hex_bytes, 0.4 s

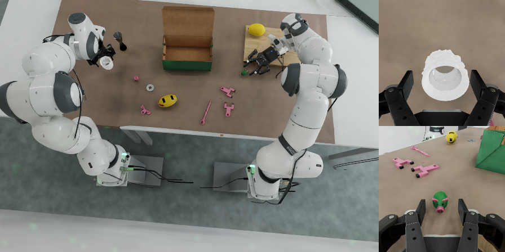R 331 1157 633, -81 37 -46, -49 0 87, 55. L -443 1137 664, -1 100 0, 87 1 49, 81. Camera 1182, 1 97 26, 100 -1 0

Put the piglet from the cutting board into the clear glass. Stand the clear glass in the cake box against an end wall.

7FF8008808008008005FC800800800801800800117
